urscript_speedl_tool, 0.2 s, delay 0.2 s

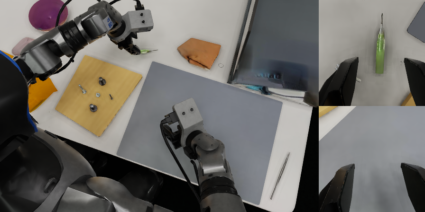R 38 687 163, -41 72 56, 88 15 45, 47. L -63 699 390, 39 92 8, 20 0 -98, 47. Camera 749, 0 96 29, 100 0 0

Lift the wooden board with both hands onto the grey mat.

speedl(in_tool([0.016, -0.040, 0.016, -0.02, -0.05, -0.04]), a=5) # right
rq_move(37) # right
speedl(in_tool([-0.024, -0.005, -0.029, -0.09, -0.04, 0.28]), a=5) # left
rq_move(36) # left
